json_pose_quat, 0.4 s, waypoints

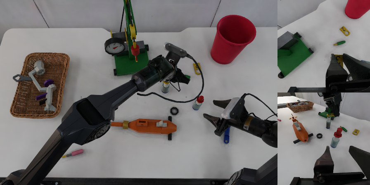R 286 -292 66, 56 65 -51, 76 -65 1, 62. L 432 -146 95, 43 -26 -86, -52 -85 0, 27. Camera -8 -24 853, 43 1 -90, -1 -100 -2
{"right": {"position": [0.286, -0.292, 0.066], "rotation": [0.203, -0.787, -0.367, -0.452], "gripper": 0.062}, "left": {"position": [0.432, -0.146, 0.095], "rotation": [0.070, 0.929, -0.262, 0.251], "gripper": 0.027}}

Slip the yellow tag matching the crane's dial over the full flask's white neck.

{"right": {"rotation": [0.204, -0.787, -0.367, -0.452]}, "left": {"position": [0.430, -0.147, 0.089], "rotation": [0.065, 0.930, -0.265, 0.246], "gripper": 0.000}}
